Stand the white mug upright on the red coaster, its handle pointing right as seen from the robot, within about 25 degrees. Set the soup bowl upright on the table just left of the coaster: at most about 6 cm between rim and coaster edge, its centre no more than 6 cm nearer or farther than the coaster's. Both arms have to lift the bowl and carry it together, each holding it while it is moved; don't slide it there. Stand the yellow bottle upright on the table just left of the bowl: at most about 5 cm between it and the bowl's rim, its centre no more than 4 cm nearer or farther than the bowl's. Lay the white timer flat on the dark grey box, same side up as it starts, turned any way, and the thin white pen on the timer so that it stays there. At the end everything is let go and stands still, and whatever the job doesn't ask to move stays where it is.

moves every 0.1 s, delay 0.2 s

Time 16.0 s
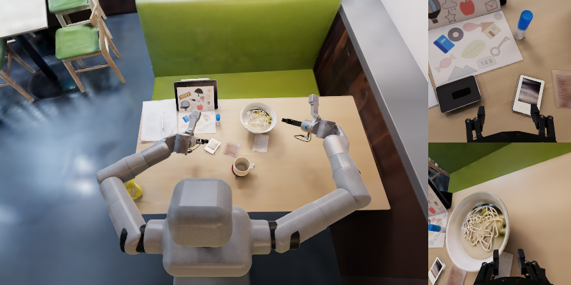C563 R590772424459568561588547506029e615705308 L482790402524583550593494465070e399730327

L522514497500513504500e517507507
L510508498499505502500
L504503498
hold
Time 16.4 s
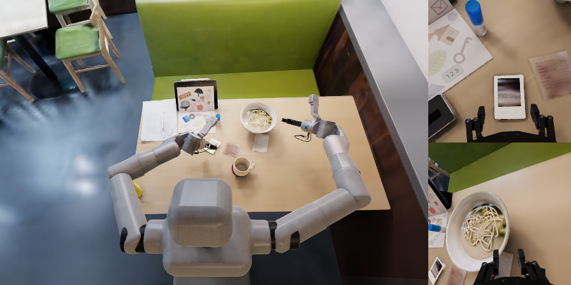C563 R590772424459568561588547506029e615705308 L491796400528585544585500447070e406731331

hold
hold
L503508503
L505517505
L506525506
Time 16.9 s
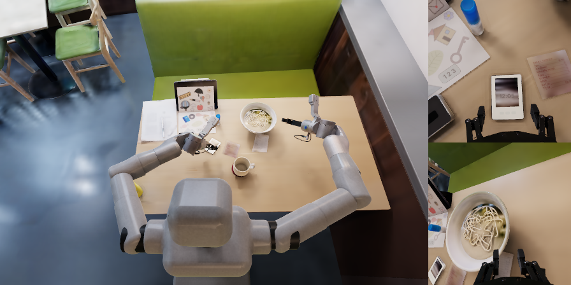C563 R590772424459568561588547506029e615705308 L492797401527585544585501447070e408732331

L507528507
L505521505
L504513502
L503508503
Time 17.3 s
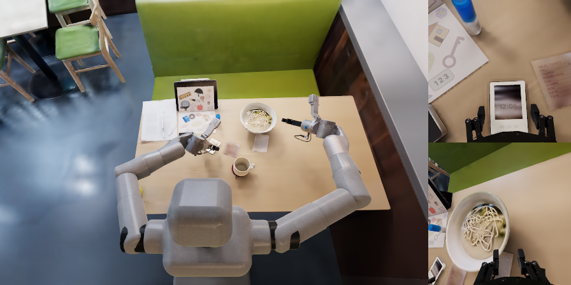C563 R590772424459568561588547506029e615705308 L494807404527586544585501447070e412734332

L503508503
L502505501
L501502500
L501501500500501500480
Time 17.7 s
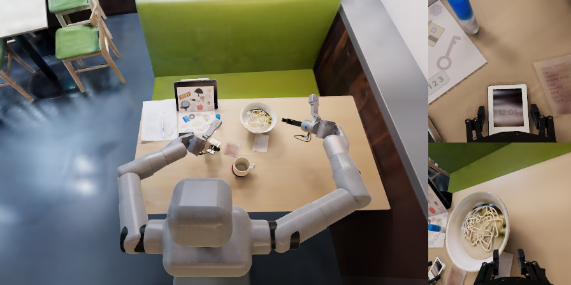C563 R590772424459568561588547506029e615705308 L495809405527586544585501447070e414735333

L501501499500501500480
L500500499500501500487e500504498
L500500500500500500489
L501501499499500499489
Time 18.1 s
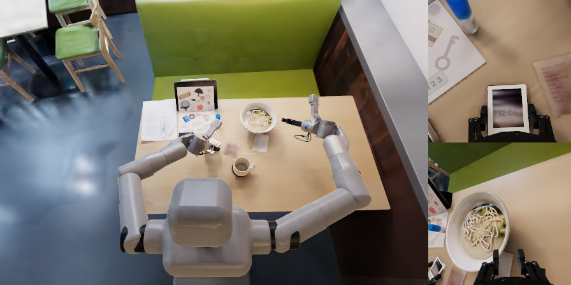C563 R590772424459568561588547506029e615705308 L495809405527586544584501446062e414735332

L500500500500500500489
hold
hold
hold
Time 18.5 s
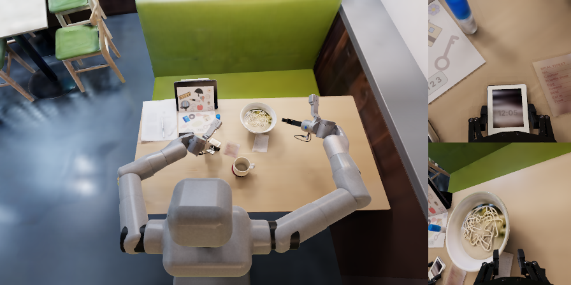C563 R590772424459568561588547506029e615705308 L495809405527586544584500446062e414736332

hold
L500492500
L501484499
L492473504
L481466509
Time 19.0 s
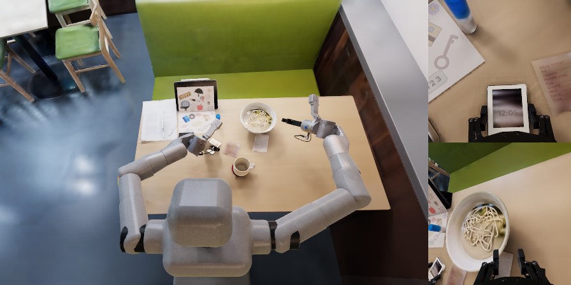C563 R590772424459568561588547506029e615705308 L495806404528586543584500446062e412734332

L460476516
L446488520
L435496521
L435496521
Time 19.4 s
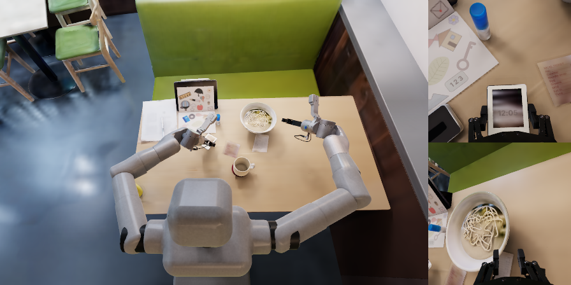C563 R590772424459568561588547506029e615705308 L483798408529586543583500445062e405730331

L441498519
L448500517e484494491
L470509510e494502494
L488518504
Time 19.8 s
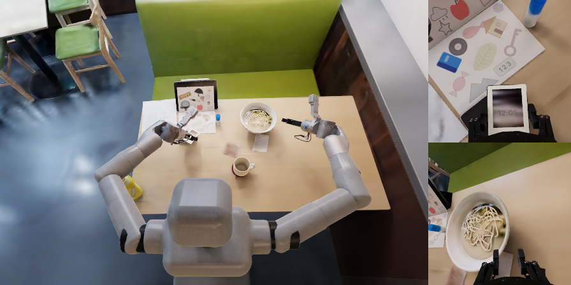C563 R590772424459568561588547506029e615705308 L461798416528586543583501445062e397726327

L499519499
L500513499
L500505500
hold
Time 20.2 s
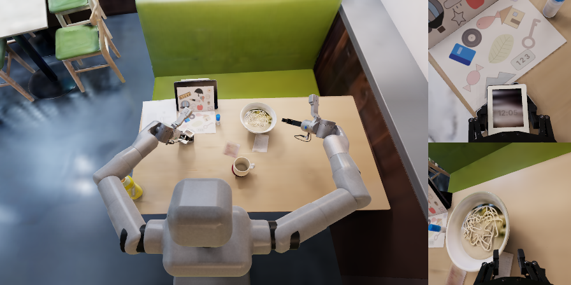C563 R590772424459568561588547506029e615705308 L457804417527586544584501446062e396727326

hold
hold
L500500500500501500514
L500500500500501500509
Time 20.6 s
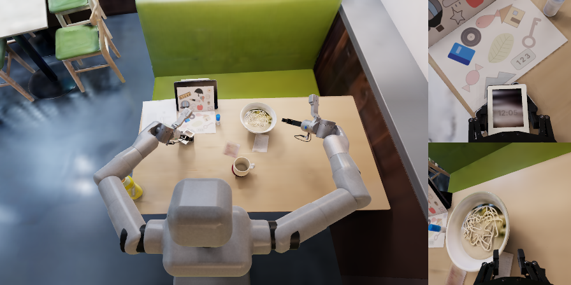C563 R590772424459568561588547506029e615705308 L457804417527586544584500446063e396727326

L500499500500500500507
L500499501
hold
hold
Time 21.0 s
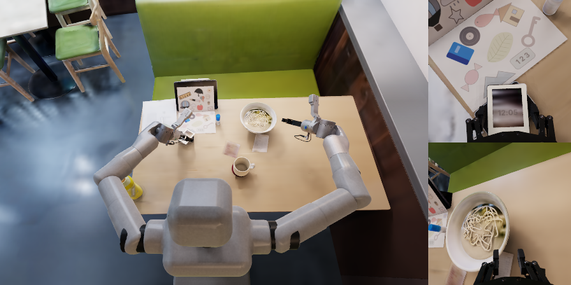C563 R590772424459568561588547506029e615705308 L457805417528586543584500446069e396727326

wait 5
L499491498
L497483496
L487471495494497503500
L477464493488493506500
L467469504486484509486
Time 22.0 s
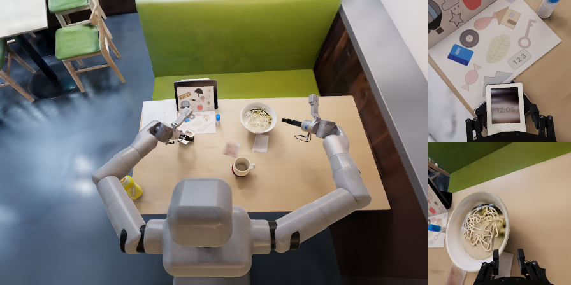C563 R590772424459568561588547506029e615705308 L454797414524590537585499448069e397724327

L461482509485476511486
L464502516497470507466
L462513524511467505473e499504498
L458520517514470500480e485512487
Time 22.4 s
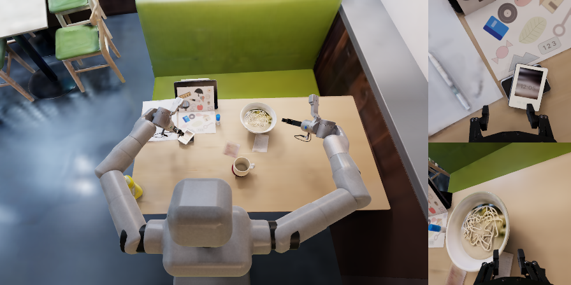C563 R590772424459568561588547506029e615705308 L441791419503595531597504477048e399721330

L451517513514475498493
L460511509511482497500
L473508504507488497500
L488504501503494498500
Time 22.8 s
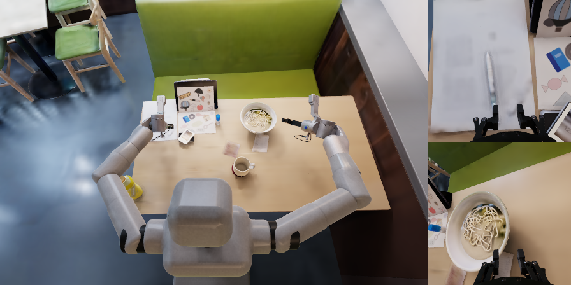C563 R590772424459568561588547506029e615705308 L424797426491587549599502515028e396724327

L495503499
L498501499
L498501499
hold
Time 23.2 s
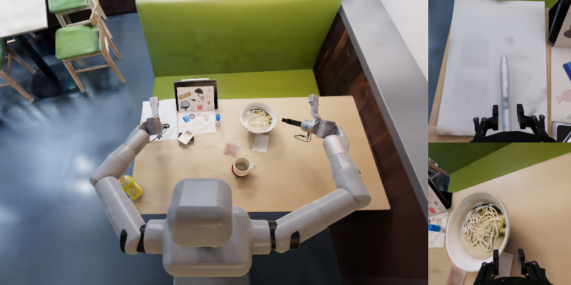C563 R590772424459568561588547506029e615705308 L422798427490586550598500520028e394725325

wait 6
L500505503
L499510507
L499516512500501501500
L499521515
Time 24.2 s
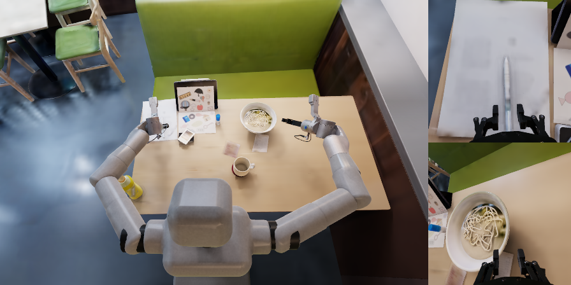C563 R590772424459568561588547506029e615705308 L421799429490586551598499521028e395726326

L499519512
L499516509
L499512507
L500511505
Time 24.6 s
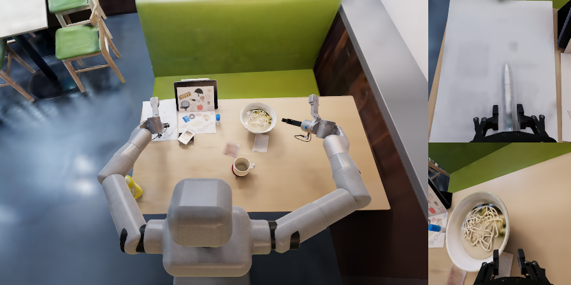C563 R590772424459568561588547506029e615705308 L420806434490585551598500520028e401728329

L501507503500501500479
L502503501500501500479
L501502500500500500488
L501502500
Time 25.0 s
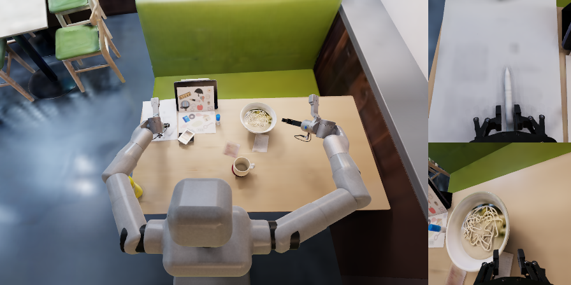C563 R590772424459568561588547506029e615705308 L419809435490585551598500519010e403729330

L502502500
L502502500
L502501500
L502501500
L502501500
L502501500
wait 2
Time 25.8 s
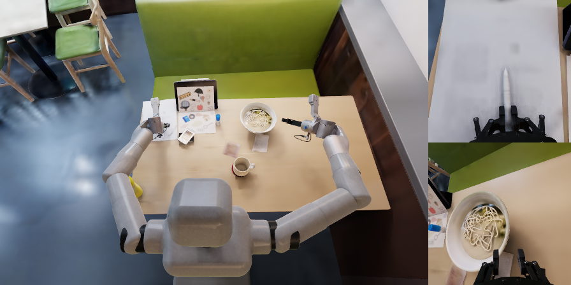C563 R590772424459568561588547506029e615705308 L420809435490585551598500520010e403728330

hold
L500492499
L499483500
L505471498500501500500
L510461497
L531471489501504500500
L546483482502507500500
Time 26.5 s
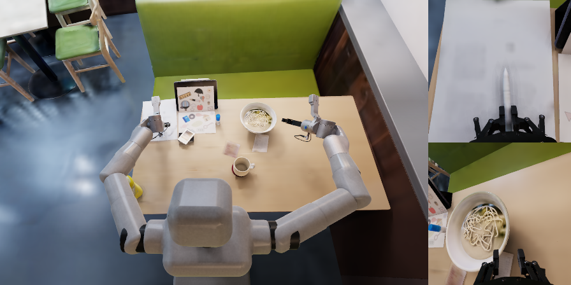C563 R590772424459568561588547506029e615705308 L425800432491586550598501518010e401727329

L556492476501508499500e498514494
L557495474500508499500e504518496
L553498476500507499500
L549498479500506499500
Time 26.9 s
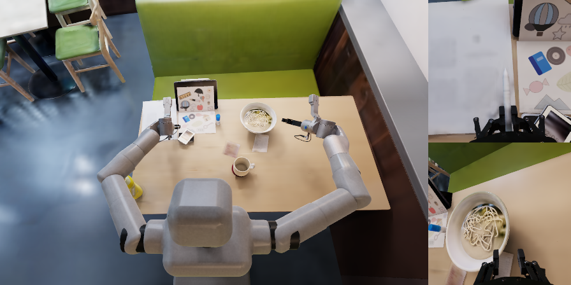C563 R590772424459568561588547506029e615705308 L443797424495586551600501509010e400729328

L528508488500504500500
L511518496
L499517499
L498511500
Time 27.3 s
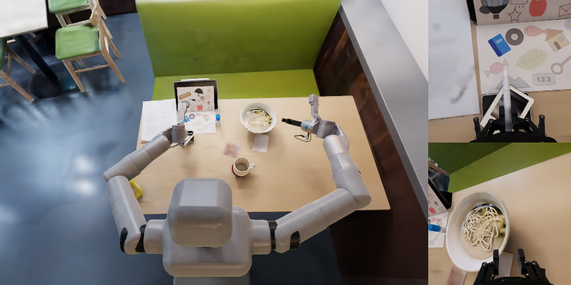C563 R590772424459568561588547506029e615705308 L456801417499586551600500502010e403733328

L498503502
L498500502e500505498
Le500504498
hold
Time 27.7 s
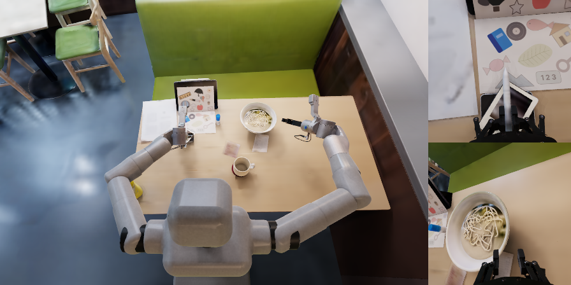C563 R590772424459568561588547506029e615705308 L456803418499586552600500502010e403734328

hold
hold
L499500500500499500515
L499500500501499500515
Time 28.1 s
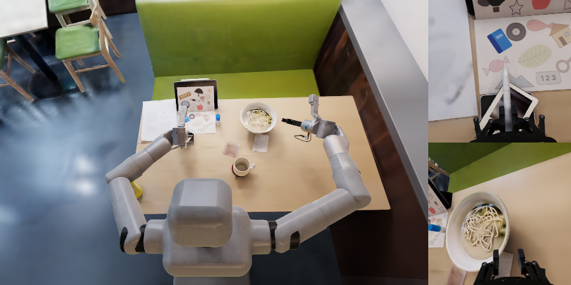C563 R590772424459568561588547506029e615705308 L456803418499586551600500502011e403735328

L499499500501500500511
hold
hold
hold
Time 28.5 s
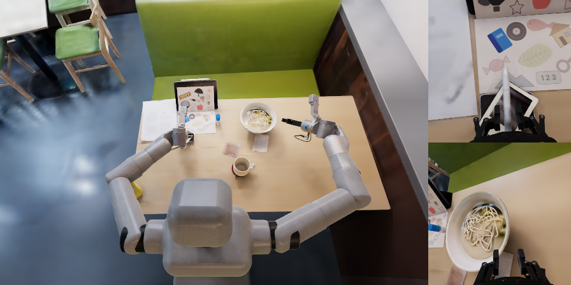C563 R590772424459568561588547506029e615705308 L456803418499586552600500503024e403735327

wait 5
R498505504 L501492498
R495509508499500500500 L501483496
R489517514497500500500 L510472499494497495500
R485522518495500500500 L519465503489494489500
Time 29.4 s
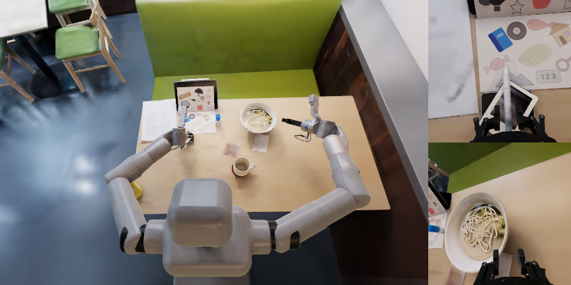C563 R590775427460569561588547505029e612707312 L457799416499587549600499504024e405733329

R486520515496499500500 L537466515484491481500
R489514512498499500500 L548474521477488475500
R496508506 L553478514479490469500
R498504501 L553479504484492465500e538512507
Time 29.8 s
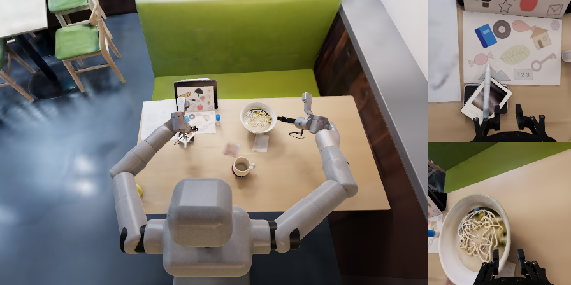C563 R585781432460571558588547503029e608709318 L473788419523594524594472520024e414732334

L550486489490496463511e517540489
L556491476494498458511
L556496476500496462513
L556498481504493468508
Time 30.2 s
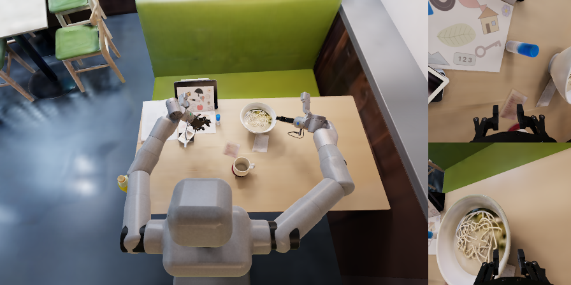C563 R585782432460571557588547503029e606709320 L495780415569571517565430531035e425742331

L558504493510489483507e526551465
L559509505515484496500e537541470
L563502512517482502500
L553508517517481512500
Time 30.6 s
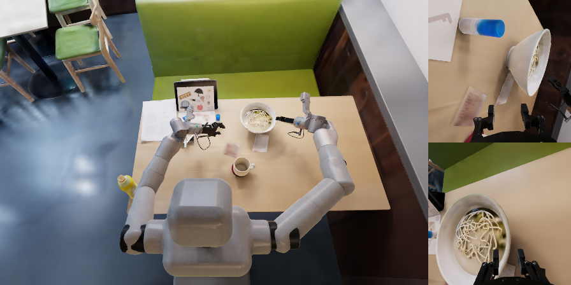C563 R585782432460571557588547503029e606709320 L514781416576552539544415528043e430757322

L542505511513486511500
L532503505508492507500
L514505503503496503500e506494506
L507502499e497495506
